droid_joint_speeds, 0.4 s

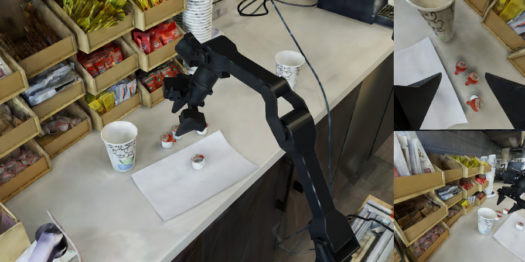R joints -8 125 126 -73 -23 -56, 491 -4 85, 33 34 -88, 77 -64 4, 85. Camera -169 641 868, 50 -55 -66, -74 -67 0

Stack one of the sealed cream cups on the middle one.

[-0.01, 0.02, 0.00, 0.00, -0.02, -0.03, 0.01]
